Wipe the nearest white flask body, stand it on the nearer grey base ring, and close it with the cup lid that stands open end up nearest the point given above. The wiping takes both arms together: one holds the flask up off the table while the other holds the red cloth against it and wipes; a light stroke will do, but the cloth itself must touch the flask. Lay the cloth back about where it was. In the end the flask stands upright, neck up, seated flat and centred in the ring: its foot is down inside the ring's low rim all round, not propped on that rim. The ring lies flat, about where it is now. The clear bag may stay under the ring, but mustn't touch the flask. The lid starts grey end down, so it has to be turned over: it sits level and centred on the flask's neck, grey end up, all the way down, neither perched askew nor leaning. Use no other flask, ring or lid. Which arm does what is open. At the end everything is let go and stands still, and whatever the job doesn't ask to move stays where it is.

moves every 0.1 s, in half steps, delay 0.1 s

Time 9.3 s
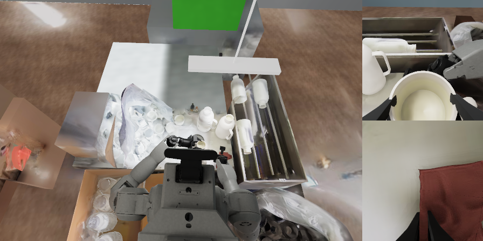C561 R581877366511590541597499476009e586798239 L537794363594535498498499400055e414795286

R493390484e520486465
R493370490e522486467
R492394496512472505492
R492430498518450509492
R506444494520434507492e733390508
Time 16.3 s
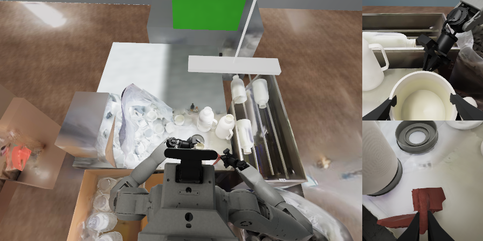C561 R579849361455570555583510556009e639765239 L536803363594535498498499400055e413795283

R511504489478552493492
R509508488476552493492
R507508490476552493492
R506508498478554491492
R508508500475558489492
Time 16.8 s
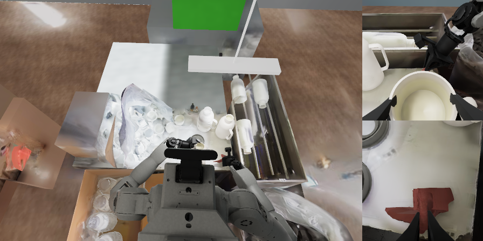C561 R585851359488584553599507512009e622778230 L536803363594535498498499400055e413795283

R506516506476556491492e383576516
R507524514476556491492e386574536
R488540535486536497492e423556554
R474558547494516500492e459538564
R470566548
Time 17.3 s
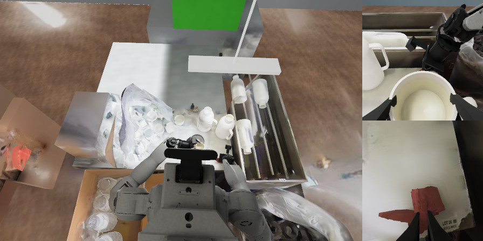C561 R585856363510590542597500477009e602791234 L536803363594535498498499400055e413795283

R482558547
R489562525
R495556514e510502532
R494536500e515498517
R504512498
